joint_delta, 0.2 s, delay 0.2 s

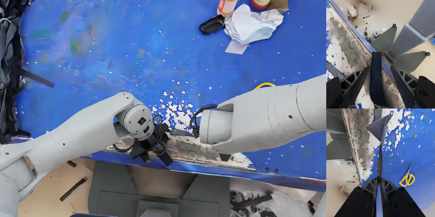R joints 18 -68 -65 -118 88 46 -17, 304 -205 109, 15 -27 -95, 98 -6 17, 3. L joints 64 -60 -27 -91 26 6 -75, 240 8 28, -28 -32 -91, -75 66 0, 57. Camera 121 -17 902, 31 3 -95, 10 -100 0

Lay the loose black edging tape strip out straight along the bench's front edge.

R500500500500500500500497 L471500541515476504526497
